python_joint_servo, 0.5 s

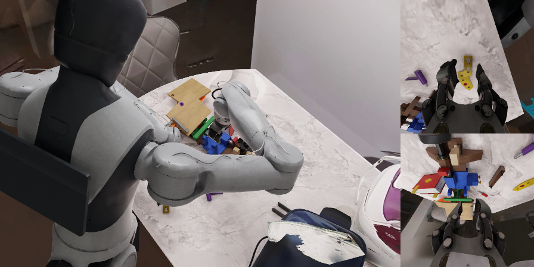R joints -9 -44 5 -99 153 25 -63, 444 -121 153, 18 28 -94, -98 14 -15, 29. L joints 12 -86 20 -94 47 -46 -46, 186 -75 40, -22 -15 -96, -55 83 0, 40. Camera -613 -669 1398, 60 35 -72, 50 -87 0
right.servo_j([-0.156, -0.771, 0.087, -1.736, 2.678, 0.444, -1.095])
right.gripper.move(0.029)
left.servo_j([0.213, -1.499, 0.344, -1.647, 0.813, -0.797, -0.798])
left.gripper.move(0.040)

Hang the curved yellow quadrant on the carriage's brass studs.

right.gripper.move(0.030)
left.servo_j([0.196, -1.523, 0.414, -1.630, 0.857, -0.748, -0.716])
left.gripper.move(0.041)
